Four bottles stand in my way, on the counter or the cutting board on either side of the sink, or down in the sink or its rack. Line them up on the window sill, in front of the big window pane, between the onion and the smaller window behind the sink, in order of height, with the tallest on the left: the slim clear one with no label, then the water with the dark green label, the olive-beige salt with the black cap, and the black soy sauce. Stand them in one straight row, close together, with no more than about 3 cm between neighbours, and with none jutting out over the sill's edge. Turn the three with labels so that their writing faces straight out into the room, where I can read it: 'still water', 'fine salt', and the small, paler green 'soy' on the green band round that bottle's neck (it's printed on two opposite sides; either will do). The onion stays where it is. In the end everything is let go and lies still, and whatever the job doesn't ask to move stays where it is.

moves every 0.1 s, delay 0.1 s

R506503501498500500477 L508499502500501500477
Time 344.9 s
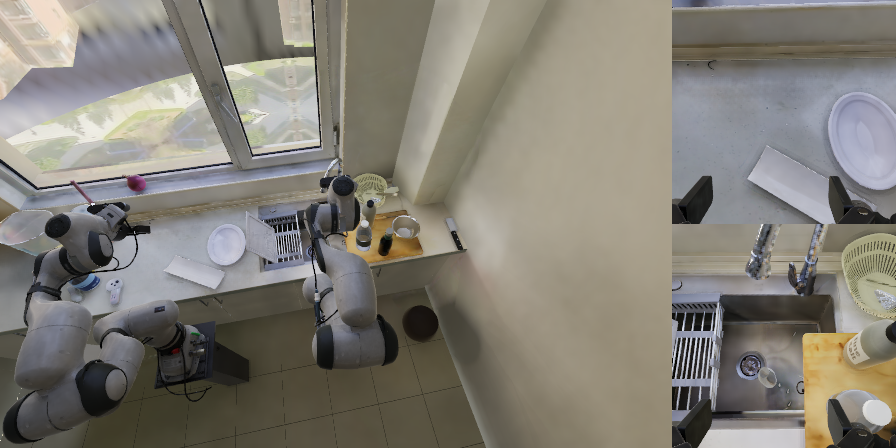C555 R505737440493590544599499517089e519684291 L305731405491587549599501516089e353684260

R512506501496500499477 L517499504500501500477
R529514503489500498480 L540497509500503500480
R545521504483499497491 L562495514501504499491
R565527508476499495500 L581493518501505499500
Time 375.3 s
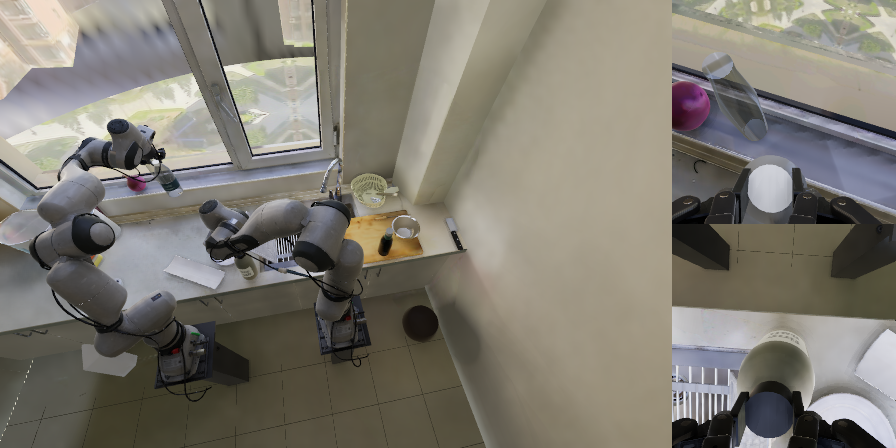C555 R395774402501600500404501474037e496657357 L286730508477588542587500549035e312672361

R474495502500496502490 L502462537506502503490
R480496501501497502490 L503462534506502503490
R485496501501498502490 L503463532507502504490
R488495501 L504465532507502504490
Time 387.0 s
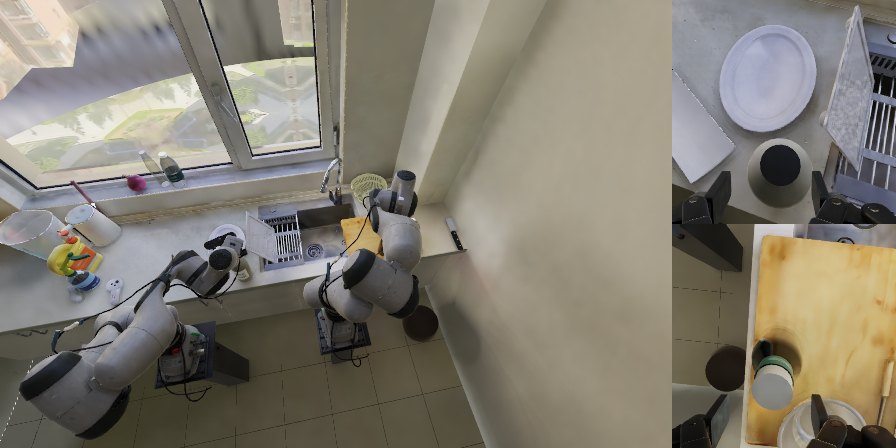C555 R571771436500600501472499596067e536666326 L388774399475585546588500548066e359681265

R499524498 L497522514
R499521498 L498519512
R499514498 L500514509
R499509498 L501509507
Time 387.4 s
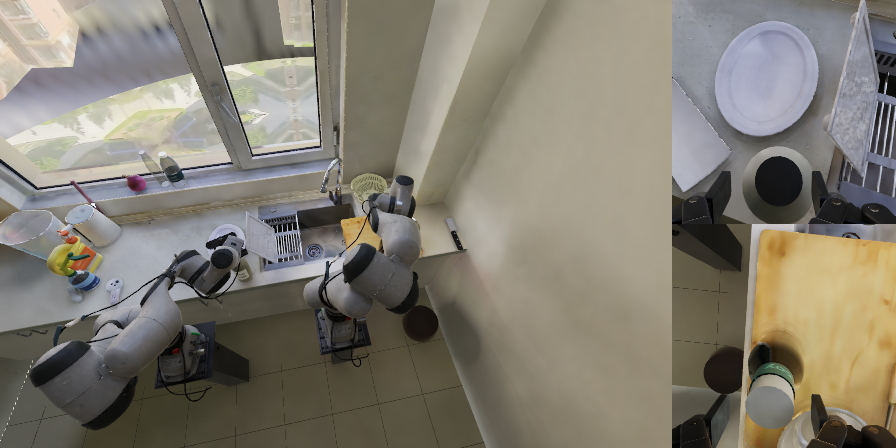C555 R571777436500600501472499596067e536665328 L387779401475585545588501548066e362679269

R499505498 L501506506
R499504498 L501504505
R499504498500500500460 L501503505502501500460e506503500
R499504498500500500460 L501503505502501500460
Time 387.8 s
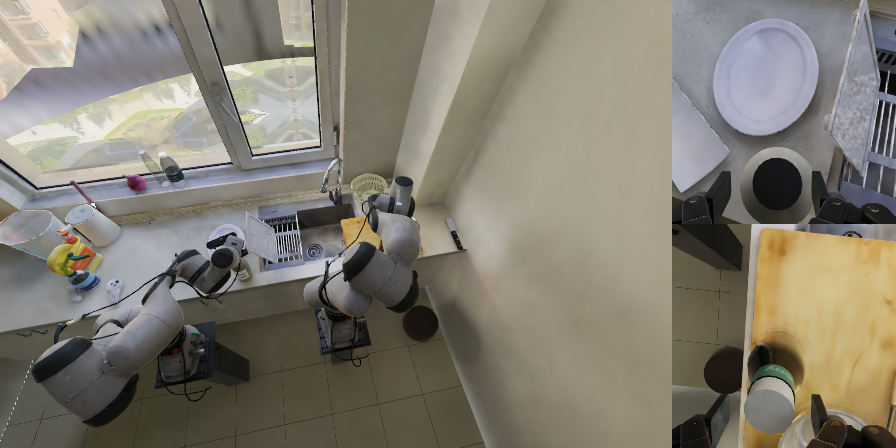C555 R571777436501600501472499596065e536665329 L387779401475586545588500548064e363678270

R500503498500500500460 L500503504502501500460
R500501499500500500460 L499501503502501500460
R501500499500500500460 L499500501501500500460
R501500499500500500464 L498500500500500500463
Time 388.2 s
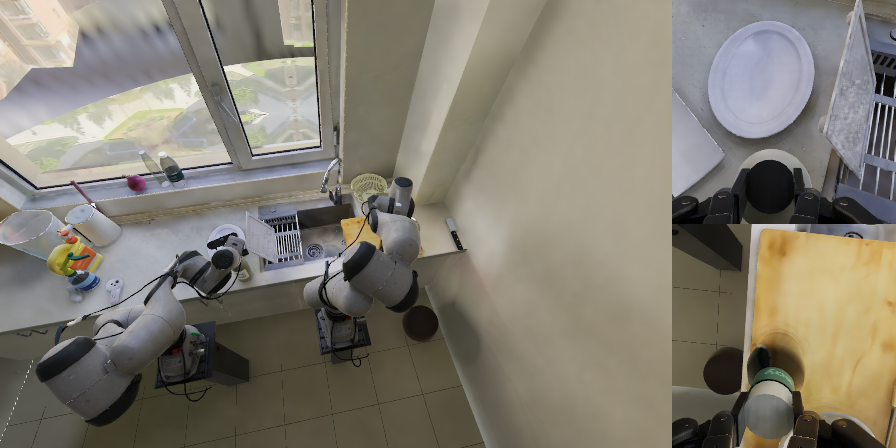C555 R571778435500600501472499596037e536665329 L388780403476585547588499547037e364679271

R501500499500500500464 L498500500500500500463
R501500499500500500464 L498500500500500500463
hold
hold
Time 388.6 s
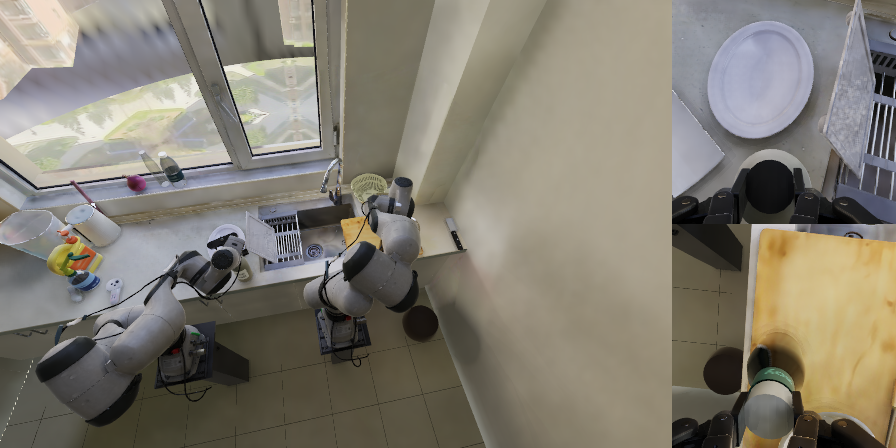C555 R571778435500600501472499596037e536665329 L388780403476585547588499547037e364679270

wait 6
R500493500 L499493500
R499485500 L500485500
R494474499500498500490 L500466499
R488464498500496500490 L502448499
R467460496500490501490 L506422499
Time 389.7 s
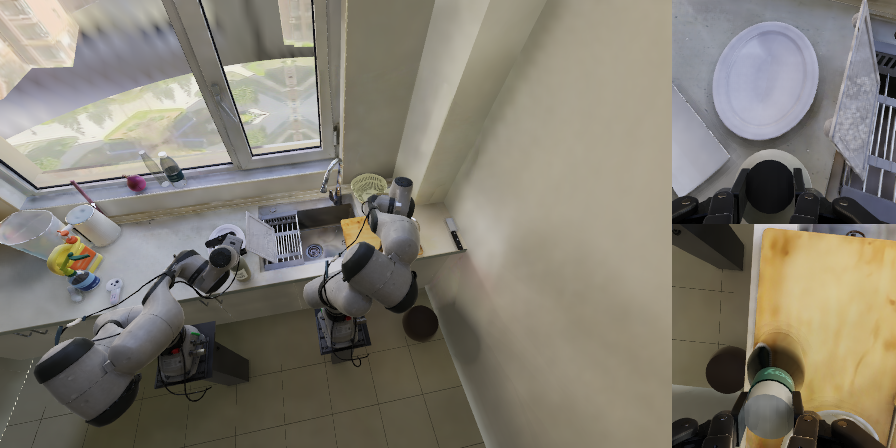C555 R570776434502600500472501596037e535665327 L385777403476586545588500548037e363680269

R449460494501485502490 L510404500503501501490
R427468490502479502490 L510392500503501502490
R412477485502475503490 L508388500504501502490
R404484480503472503490 L500396506503500502490
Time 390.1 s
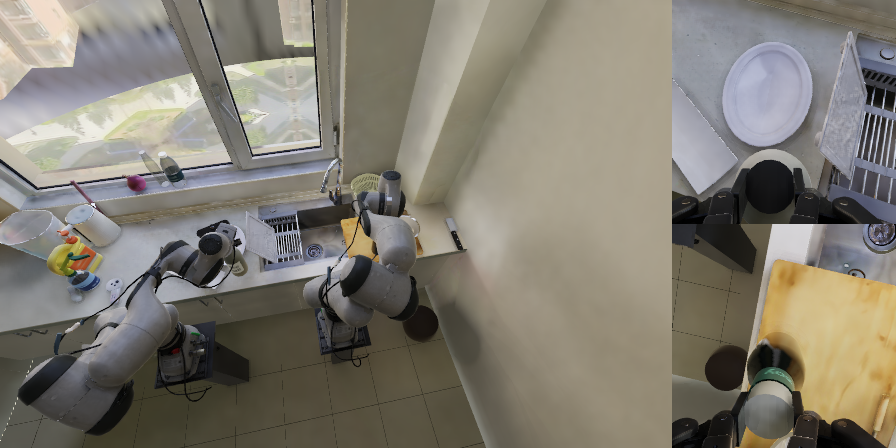C555 R557769433503600498458503591037e535667321 L387757403477586545588499548037e359683264

R400488479503471503490 L494405513502500502490
R398489479502471504490 L481416531501499503490
R397488479502471505490 L470424548501498503490
R398488479501471505490 L460434565500498503490
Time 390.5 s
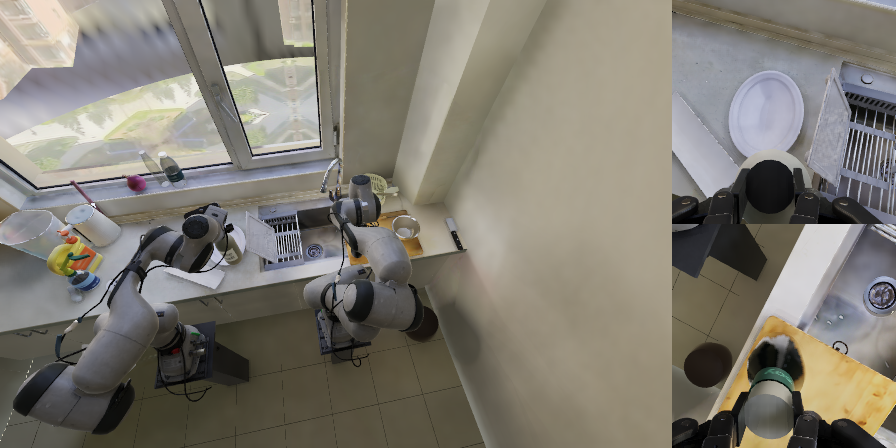C555 R525769428503600500432503573037e539674313 L383731408477585548588498547037e360682265

R400488479501470504490 L455443575499498502490
R401488479500470504490 L453454583
R402488479499471503490 L454462590
R401488480499471503490 L454472593
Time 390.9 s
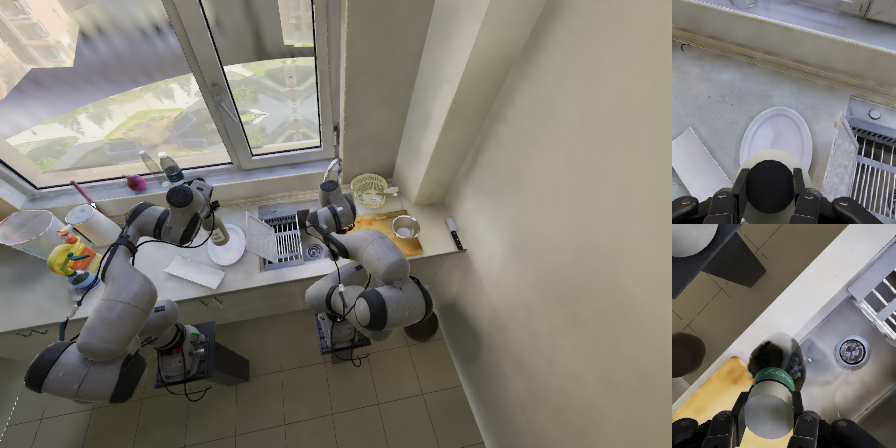C555 R496769422502600501413502550037e546675317 L368721428474585546587500549037e364673280

R400489482499471503490 L454478595
R400490484499472503490 L454485595
R400491485499472502490 L454490596501500500490
R399490487498472501490 L454494596
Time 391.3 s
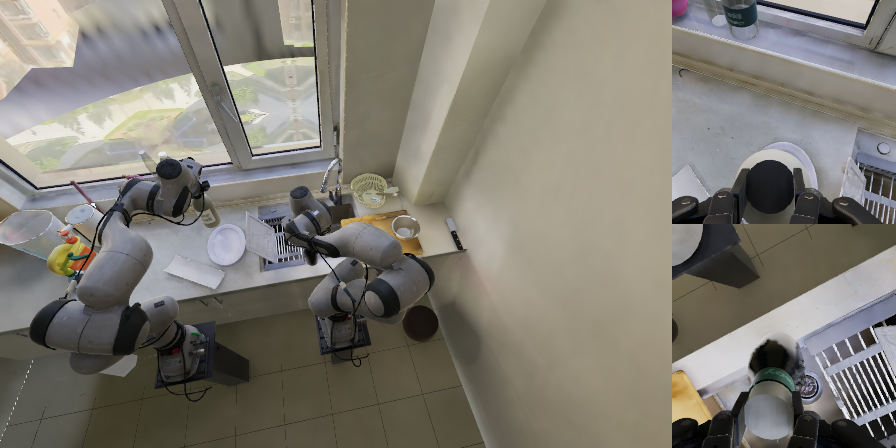C555 R468770415500600502403499522037e547671330 L353721452474585545587501549037e361663303

R398489488498471500490 L454496597
R396489489498471499490 L454496598
R394490489498471499490 L453495600503498498490
R396491489498472499490 L453493601503498497490
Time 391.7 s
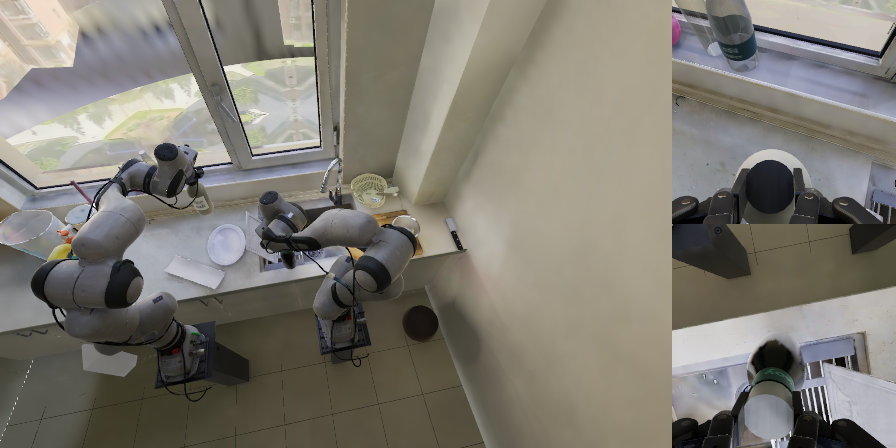C555 R440769410499600503400499493037e536662346 L339726475472585544588504547037e348659327

R397492488497473499490 L451491602504497496490
R404492489498475499490 L451489596503497495490
R410492489498477500490 L451489590502496495490
R419493490498480500490 L456489579502495497490
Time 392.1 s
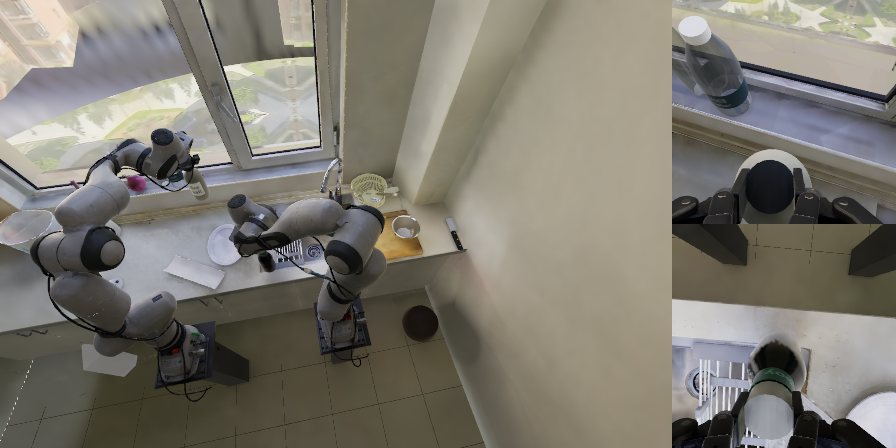C555 R415770406500600502405501468037e516657355 L327727499475585546589501546037e328664350

R427493490498482501490 L460489571501495498490
R437495490498484501490 L466489558501495500490
R444496490498486501490 L469488548501495501490
R453497490497489501490 L471487539501496502490
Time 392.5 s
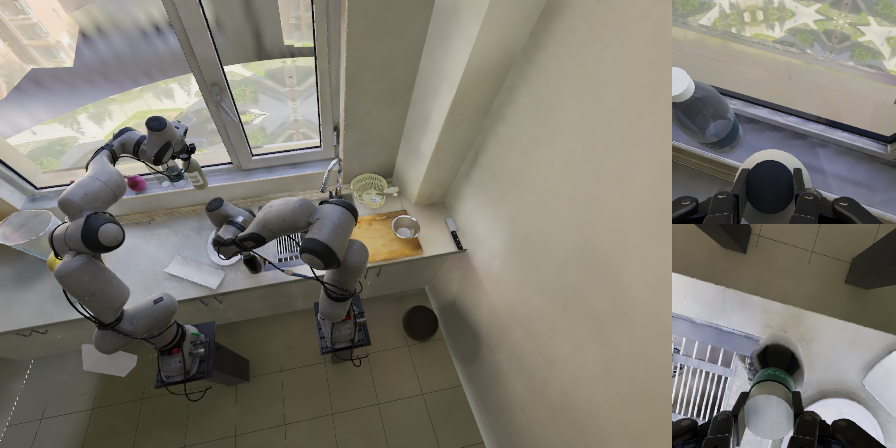C555 R399773405501600502412502453037e500657358 L319728515477586546588498547037e319673366

R459498489497491502490 L471486534501496502490
R466500490498493502490 L471488531501496503490
R471502490498495502490 L471490530501496503490
R476503490498496502490 L473496526501496503490
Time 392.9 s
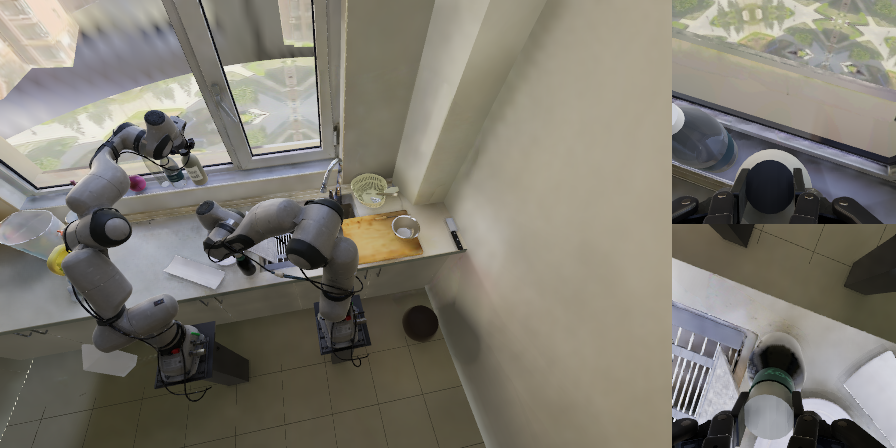C555 R393776405501600502415502447037e492658359 L316728522478586546588498547037e317679373

R480503490497497502490 L475500524501496503490
R483501490497498503490 L477504518501496503490
R484500490497498503490 L479505513501496504490
R485497490498499503490 L481504509501497504490
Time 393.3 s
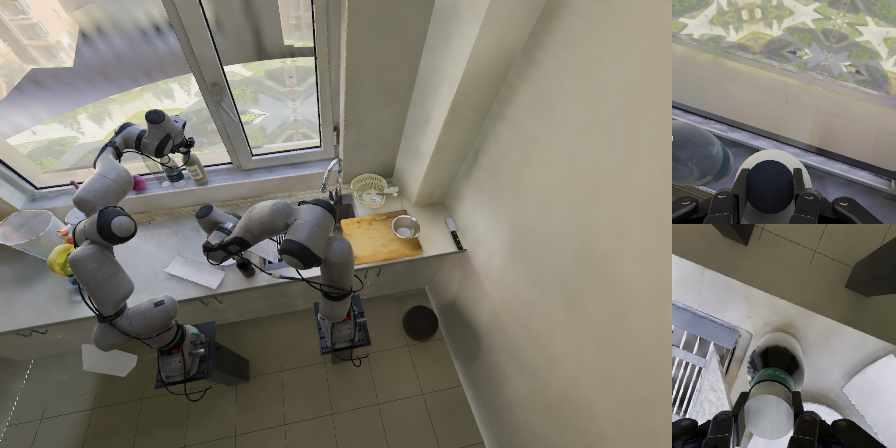C555 R391782404502600502416503446037e488659360 L314732527479586546588497547037e317684378

R486495490498499503490 L482502507501497504490
R488493490498499503490 L483498507502497504490
R488493489498499502490 L483497507502497504490
R489493489498499502490 L483494507503497504490
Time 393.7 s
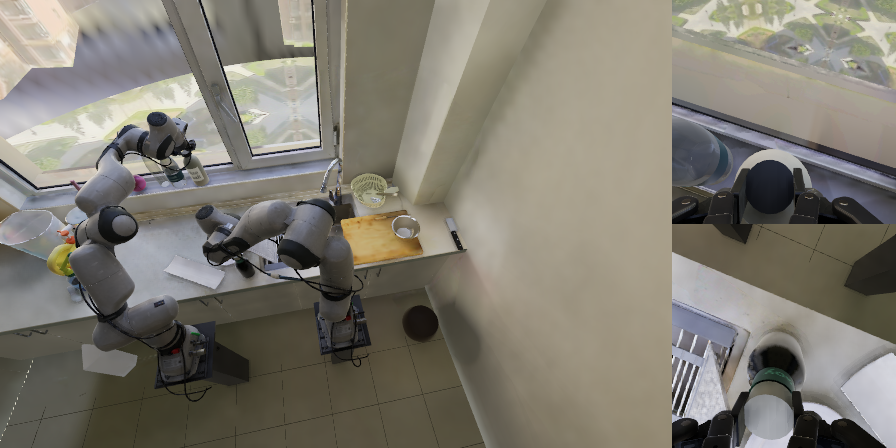C555 R390782405501600502416502446037e487659360 L314735527479587544588497547037e316686379

R489493489497499502490 L483492507503497505490
R489493489497499502490 L483491507503497505490
R489493490498499502490 L484490506503497505490
R491493494 L484490506503497504490
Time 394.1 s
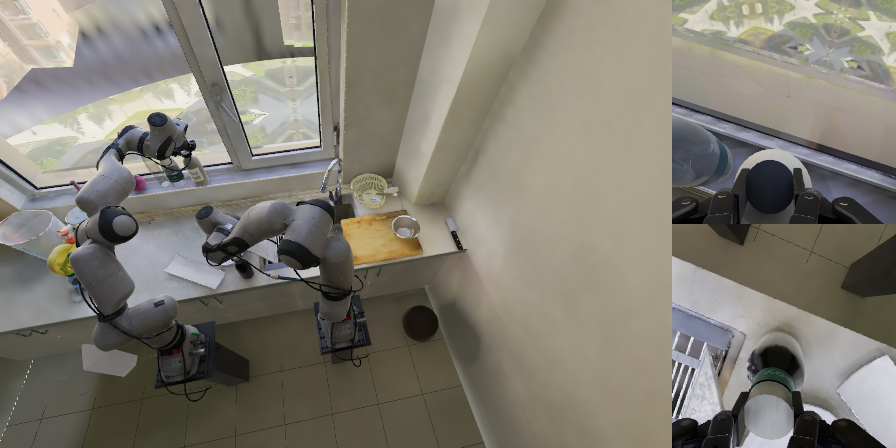C555 R389782403500600501416501445037e487660360 L313736527479587544588497547037e316686379

R494494497 L484490506503496504490
R497495500 L486491506503496503490
R500497502 L490492504502497502490
R502498502 L496494503
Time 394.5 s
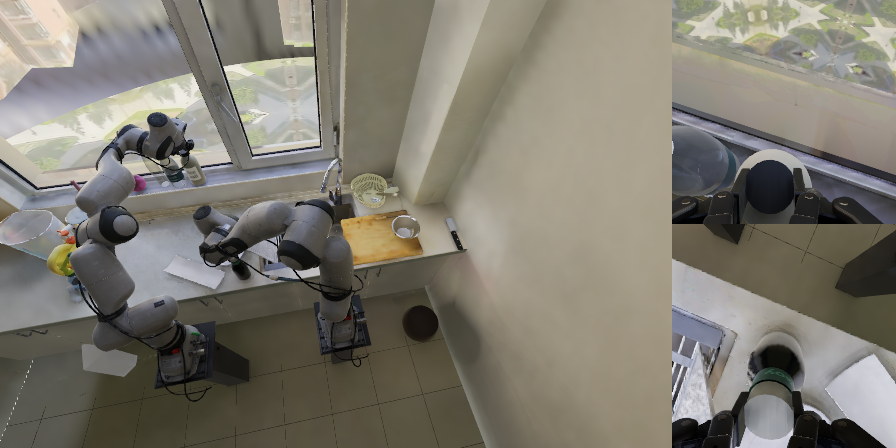C555 R387780402499600500417499445037e486660360 L310734528475586546588500548037e316686379

R503499501 L499497502
R503500501
R503500501 L500502500
R503500501 L500503499
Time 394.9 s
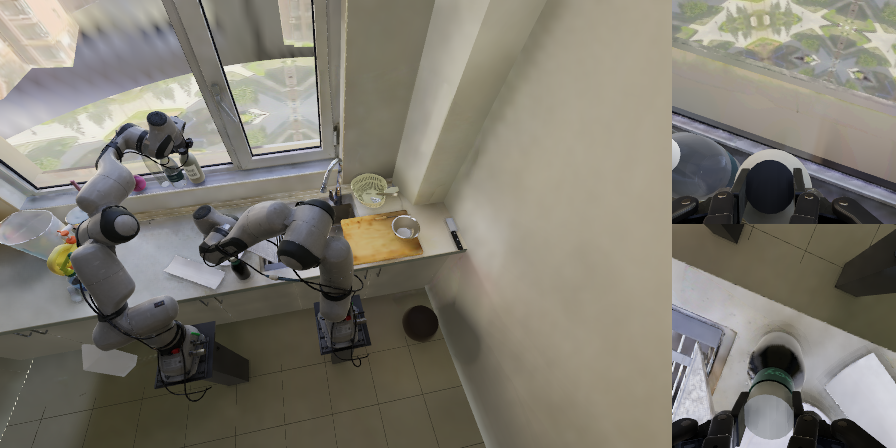C555 R386780402499600500417499445037e486660360 L309733529474585546587499549037e317686379

R503500500 L499503499
L500502499
hold
hold
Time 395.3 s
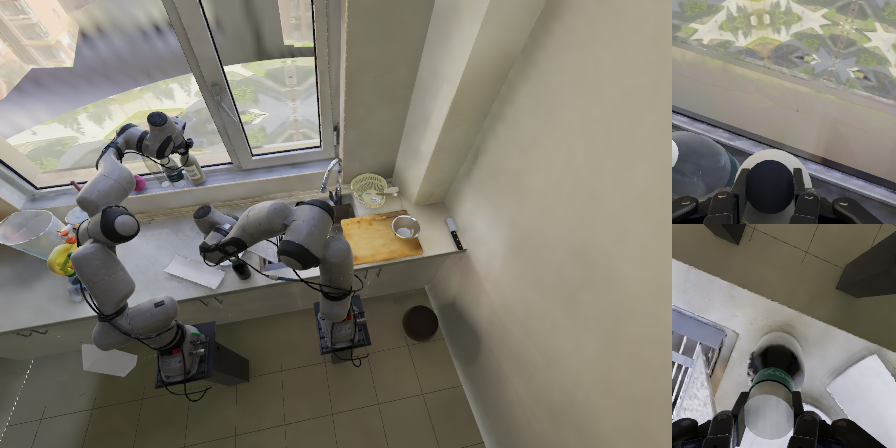C555 R387780402500600500417500445037e486660360 L309733529474585546587499549037e317686379

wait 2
R500502500 L500504499
R500505500 L500507499
R500506500 L500509499
R500508500 L500509499
R500507500 L500506499
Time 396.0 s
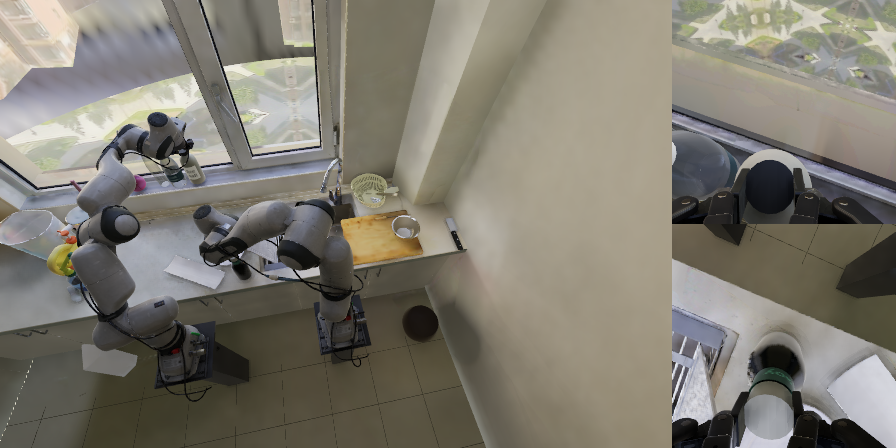C555 R387781402500600500417500445037e486660360 L309735529475585546587499550037e316687380

R500506500 L501504499
R499505500 L501502499
R499504500
R499504500500500501530 L501501499501500500529
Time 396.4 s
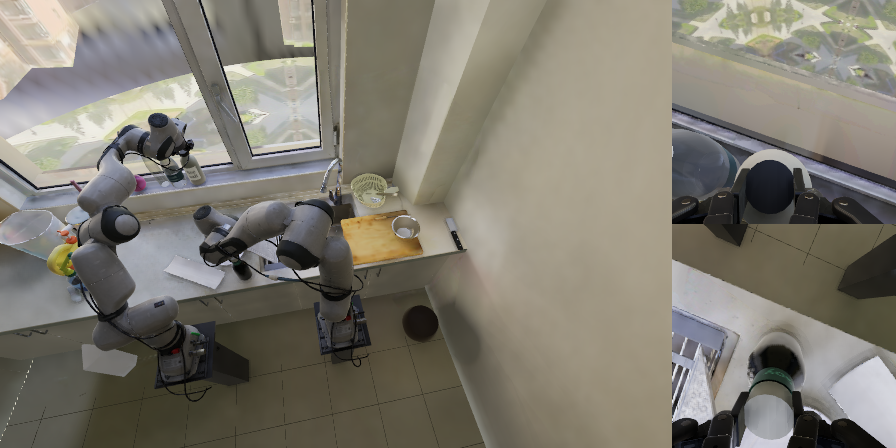C555 R387781402500600500417500445037e486660360 L309736529475585545587500550037e316687380

R499504500500500501530 L501501499501500500529
R499504500500500501530 L501501499501500501529
R499504500500500501521 L501503497500500500520
R500497500500500500511 L503500493499500500511
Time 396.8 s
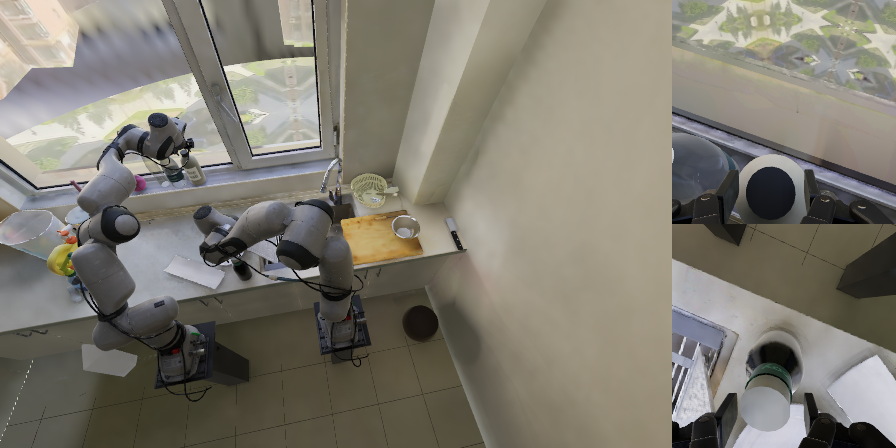C555 R387781402500600500417500445065e486660360 L309734530474585547587499550064e316687380

R501491499 L504496490
R502476499 L508484483
R503462499 L511474477
R516452503500505499500 L519473462
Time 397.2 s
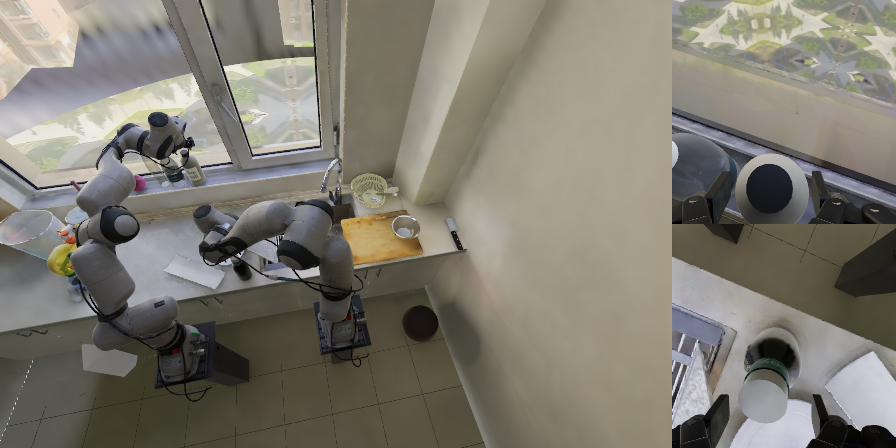C555 R386778402498600500417499445067e488659360 L311730529473584548587499549066e317684377

R528449508500509499500 L524477449497500499500
R553454518501519498500 L533493430496499499500
R573461525501527498500 L539507416496499500500
R591471530501533497500 L542523406497499500500
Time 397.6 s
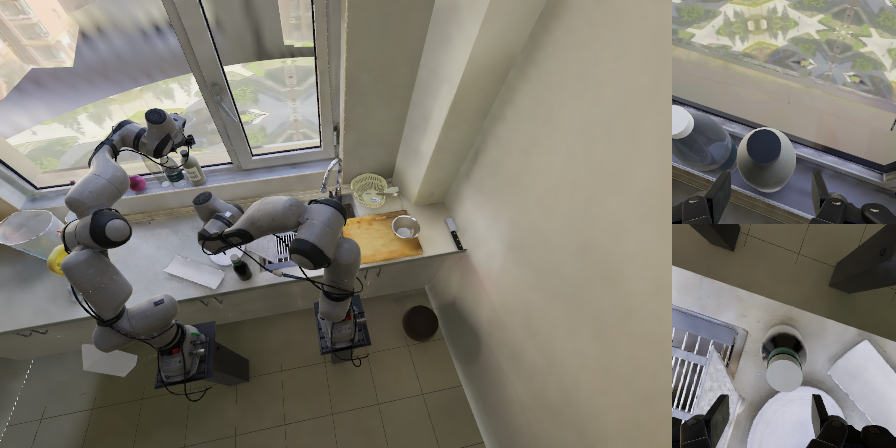C555 R394763407497600499410497457067e500657358 L321722516476584548588498548066e321673365

R601479531501536498500 L541533400497498501500
R605483530501537498500 L538539397497497502500
R604485528502537498500 L535539397498497503500
R603485527502538498500 L534536399499497503500
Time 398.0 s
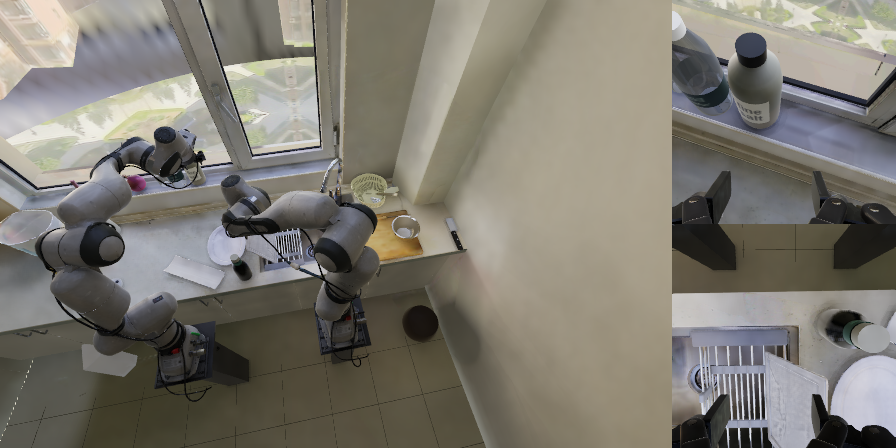C555 R422757420498600499400498492067e518657353 L339731492479586547588496547066e334662344

R601485527502538498500 L532532401500497504500
R599486527501538498500 L532528404501498505500
R598486528501538498500 L535525407502499505500e557508409
R598487529501539498500 L537523409502500504500e544514410
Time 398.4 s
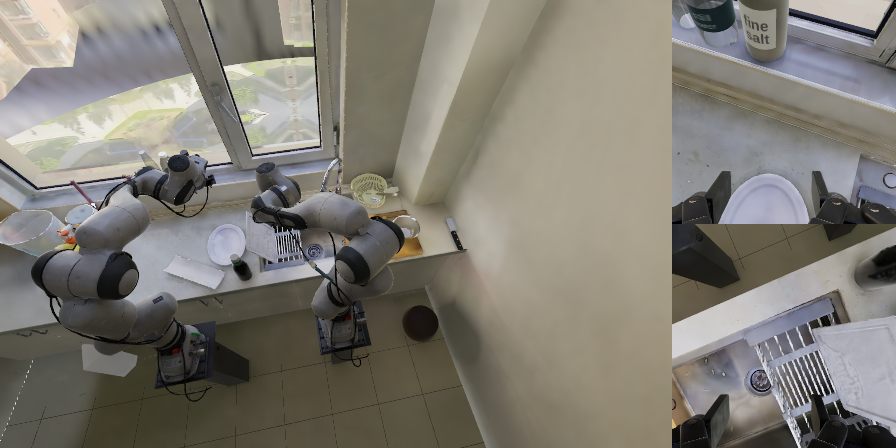C555 R451752430498600499405498530067e531661344 L352742465476586544587499549066e352659322

R597487529501539498500 L540522412503500502500
R590488527501536497500 L542523414
R583490525500534497500 L543524415
R563492518500526497500 L543524415
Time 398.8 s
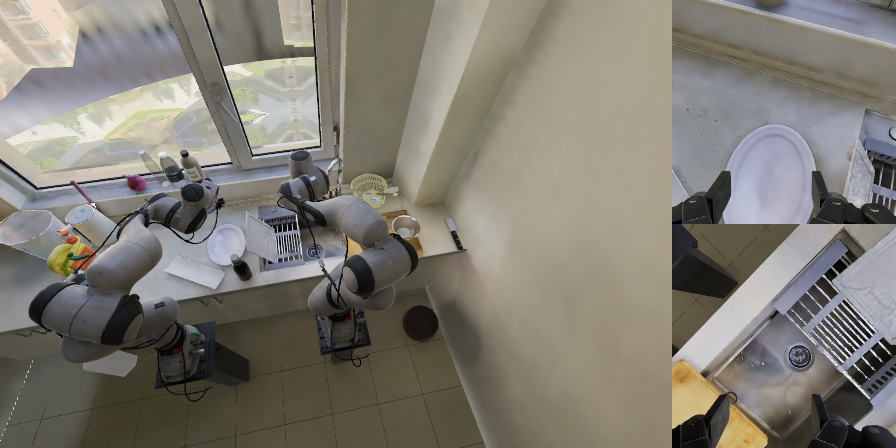C555 R478748440496600501422497563067e536663335 L366750440474586545587500549066e360663299

R547494514500520496500 L543525415
R528496507500513496500 L544526414
R517498503499508495500 L544526414
R511499501499505495500 L541524420
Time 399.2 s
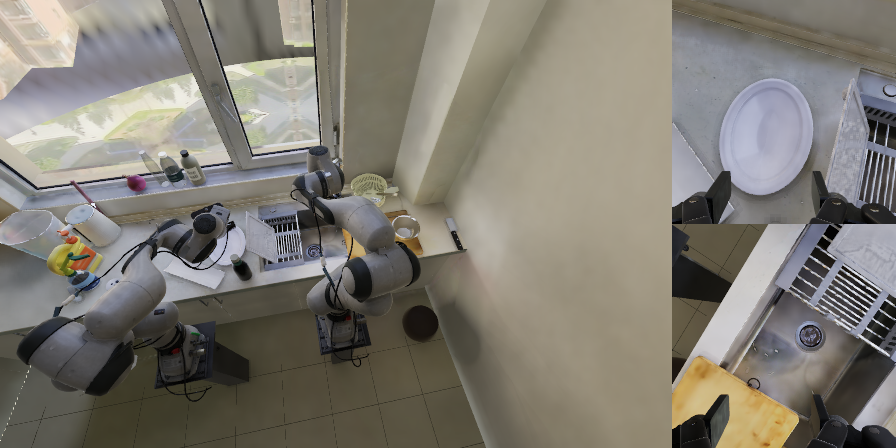C555 R488746444496600501432496573067e537664332 L380759416475585546587499549066e357671278

R510499501499503495500 L538522426
R509500501499503495500 L530517443
R509500501499503495500 L523513456
R506500501499502496500 L514508473
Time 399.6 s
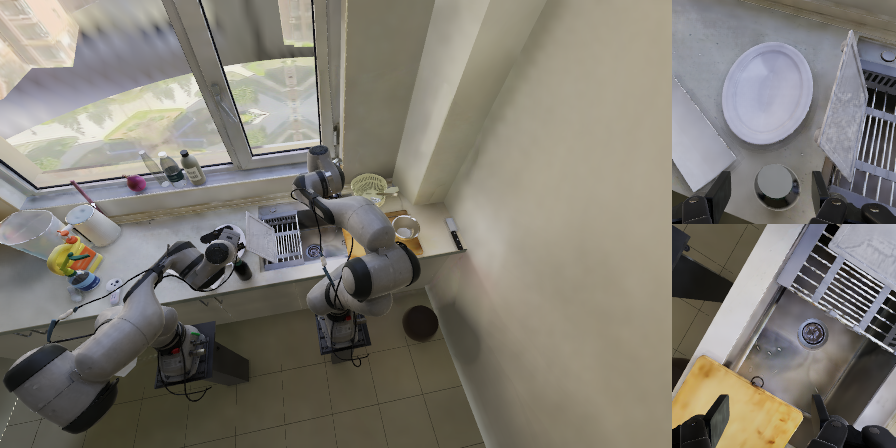C555 R489746443497600501433497574067e537664332 L389764399474584548587499549066e352678267

R503500501 L509506483
L506505489497500500500
L506505490497500500500
L506504490497500500500
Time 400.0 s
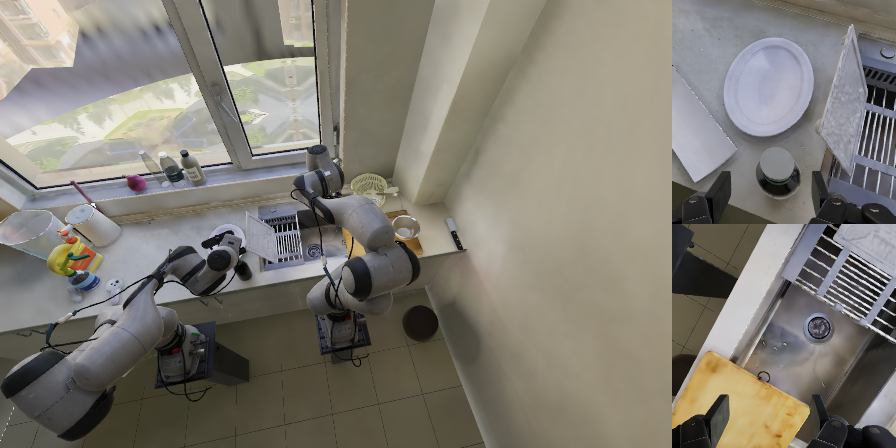C555 R490746443500600501434500575067e537664333 L390765396474583549587498550066e350680264

L507504490497501500500
L507503492497501500500
L506500494
L505498497
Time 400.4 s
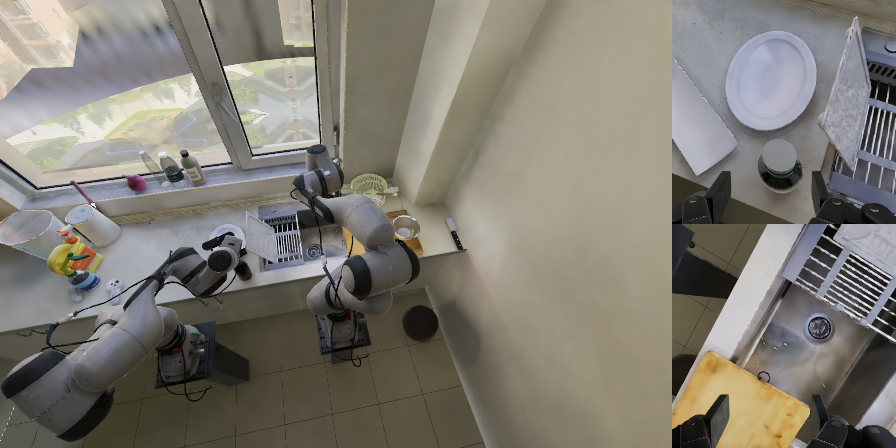C555 R490746444501600500434500575067e536664334 L391766394474585547586499551066e350680264

L504498499
L502498500
hold
hold
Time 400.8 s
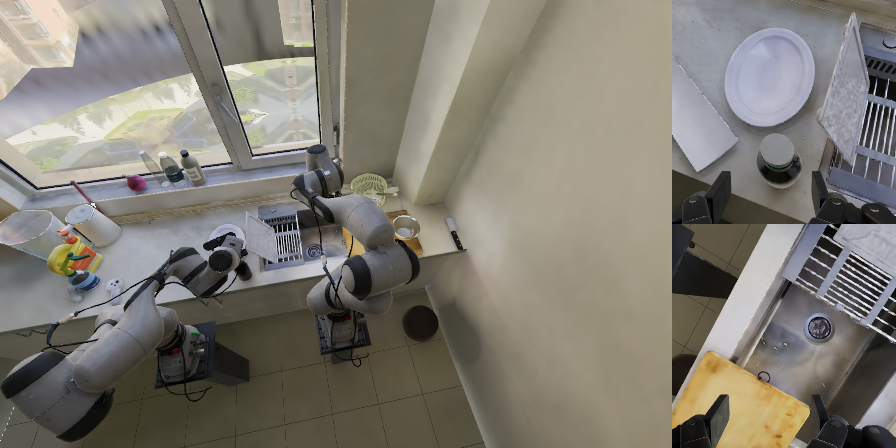C555 R490746444501600500434500575067e536664334 L392766393474585546587499550066e350680264

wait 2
L497507505
L494515509
L491523514
L490531519
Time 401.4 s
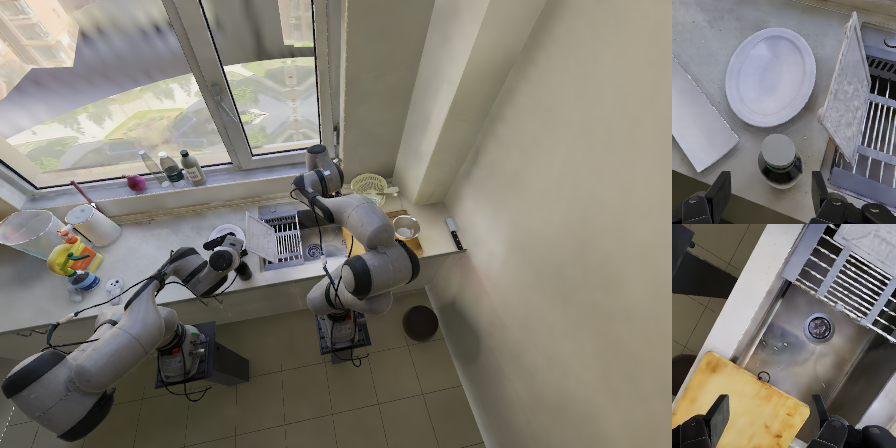C555 R490746444501600500434500575067e536664334 L391767394473585546587500550066e352679265

L491533520
L493532519
L495530517
L496528515
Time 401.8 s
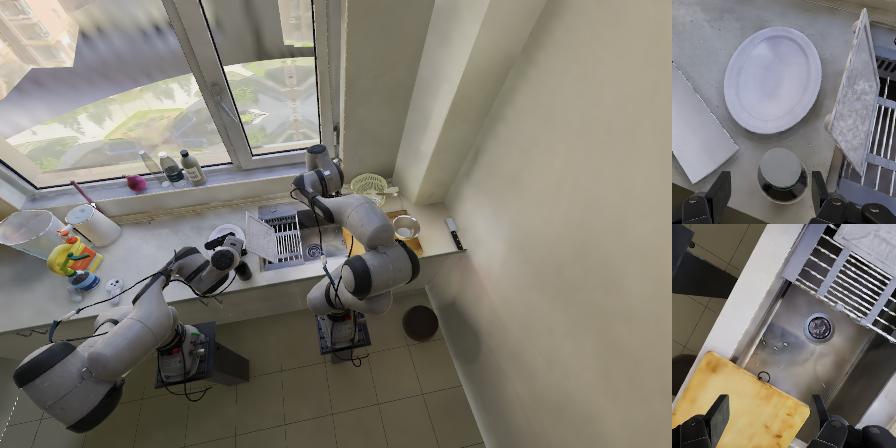C555 R490746444501600500434500575067e536664334 L388775399473585546586501550066e356677269

L497525513
L498522511
L499516509
L500511506
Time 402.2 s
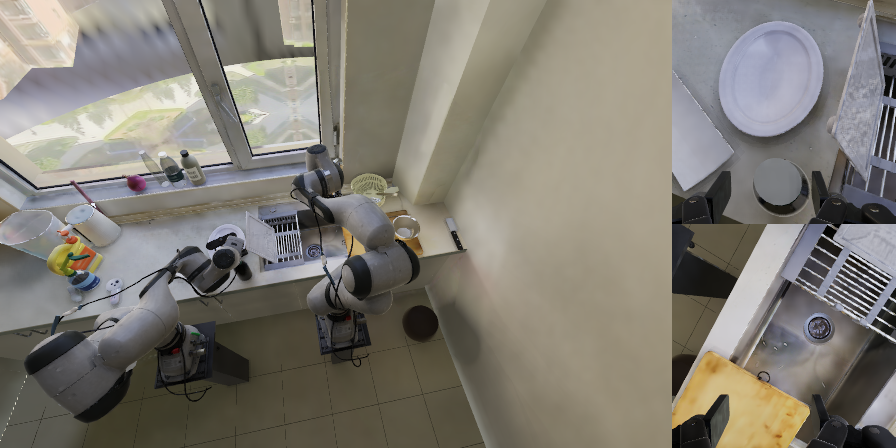C555 R490746444500600500434500575067e536664334 L386780401473585545586501550066e360675273

L501508505
L501506504
L501505504502501499460
L501505505502501499460
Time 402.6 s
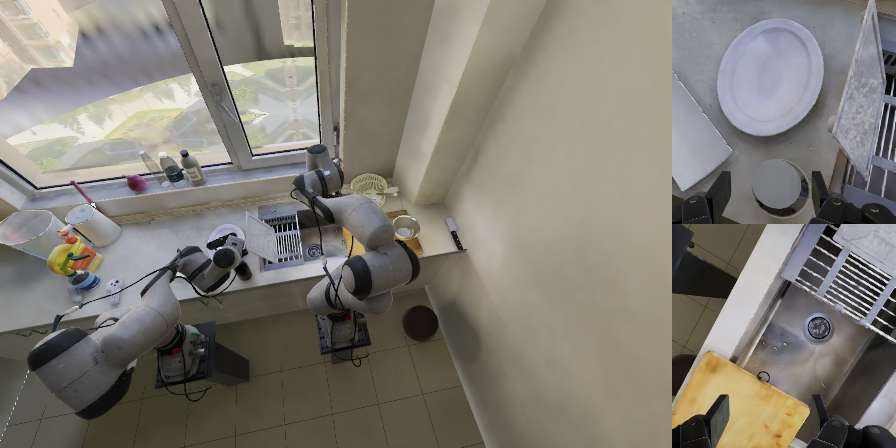C555 R490746444500600500434500575067e537664333 L387780401473585545586501550064e360674275

L500505504502501499460
L499504503501500500460
L499503501500500500460
L499502500500499500463
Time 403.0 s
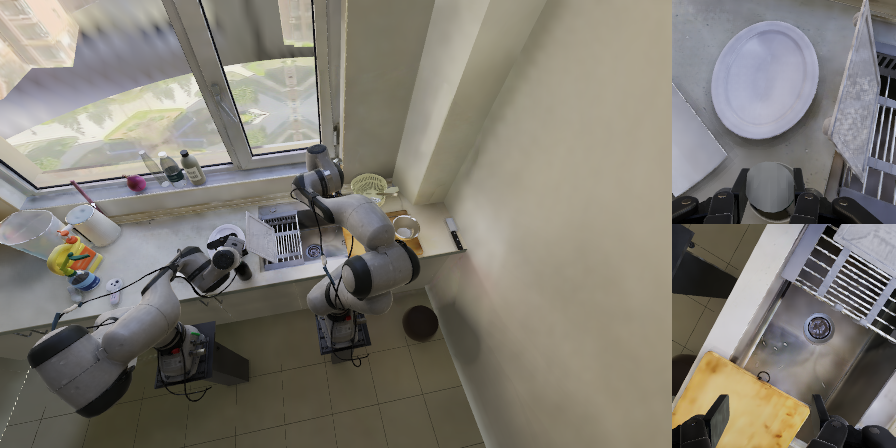C555 R490746444500600500434500575067e537664333 L387781403474585547587500549037e361674276

L499502499500499500463
L499502499500499500463
L499502499
L499502499
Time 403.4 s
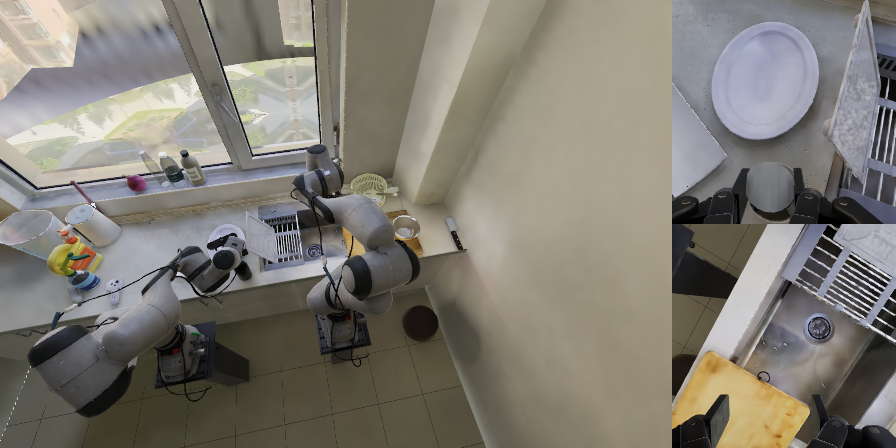C555 R490746444500600500434500575067e537664333 L387781403474584547587499549037e360673276

L499502499
L499502499
L499502499
L499502499
L499502499
L499502498
L499502498
L499502498
L499502498
L499502498
L499502498
L499502498
L499502498
L499502498
L499502498
L499495498
L499487498
L499468498
L500450498
L503422499
L506399500502503501490
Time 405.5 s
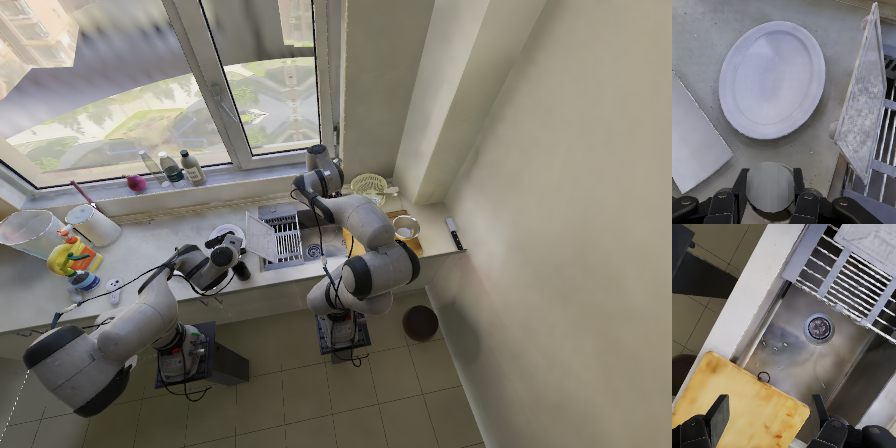C555 R490746444500600500434500575067e537664333 L385776403473586543585500552037e358674274

L507385500503503501490
L506380498503503501490
L501389504503503501490
L497400510502503501490
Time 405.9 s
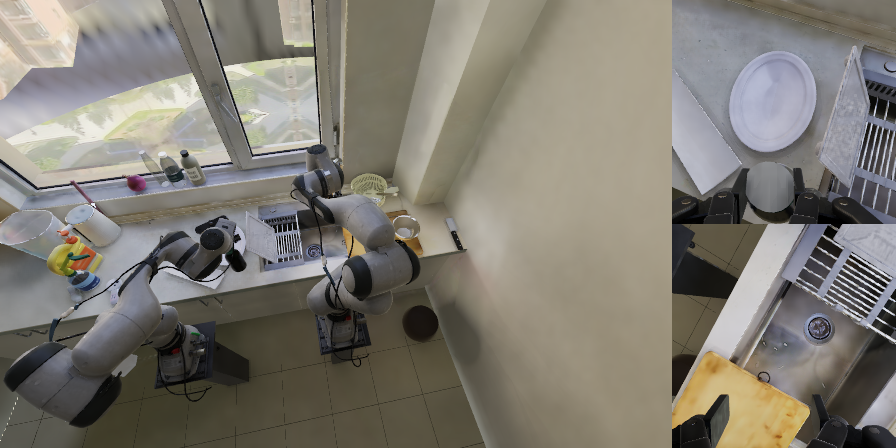C555 R490746444500600500434500575067e537664333 L386752404474586544585499552037e354676269

L489414528501503501490
L481423545e518484527
L475434563e522475546
L472442574
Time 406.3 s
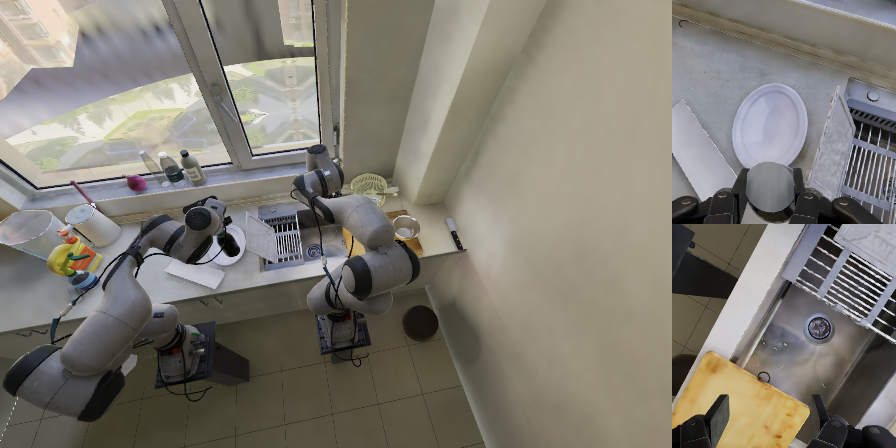C555 R490746444500600500434500575067e537664333 L380729416473584547585498552037e356674274

L472452583498502500490
L474458589
L475467593499503499490
L476472595500503499490
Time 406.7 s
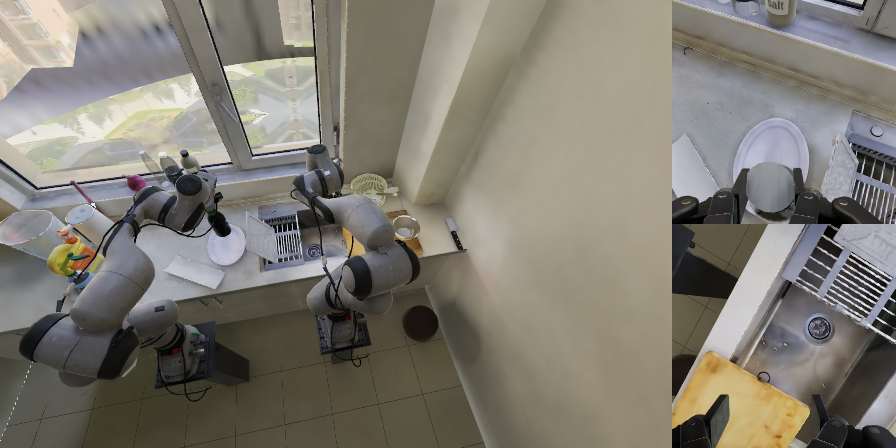C555 R490746444500600500434500575067e537664333 L370723436471585545584500554037e360666290

L478479596500504499490
L478482596501504499490
L477486596501503499490
L477489597
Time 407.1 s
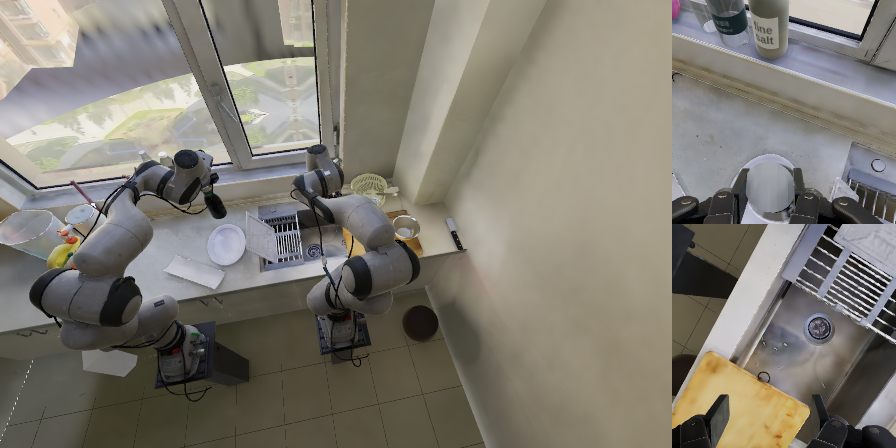C555 R490746444500600500434500575067e537664333 L358724466471585544585502553037e352659320

L476490598502501497490
L474491599502500497490
L471492596501500497490
L469492593500499497490
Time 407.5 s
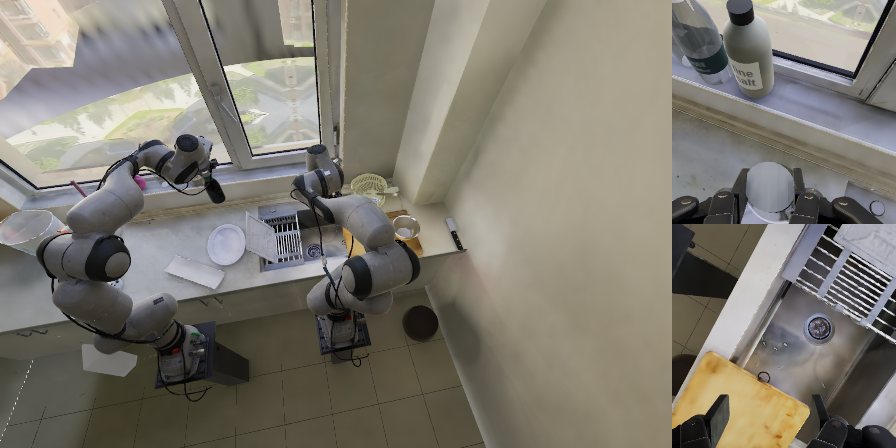C555 R490746444500600500434500575067e537664333 L349727492472584546586501551037e336662347

L471491584
L472489576
L476485563
L479481553
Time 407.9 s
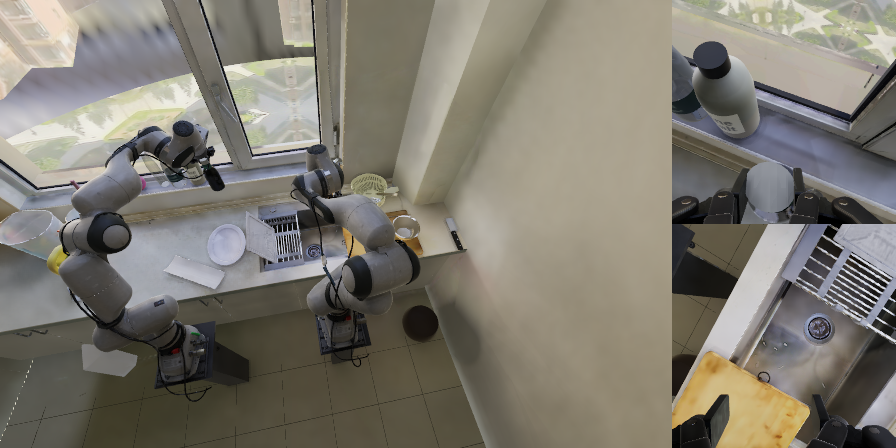C555 R490746444500600500434500575067e537664333 L340731515475585546585497553037e325674368

L483477541499500503490
L486475533499501504490
L488474527499501504490
L489474523499501504490
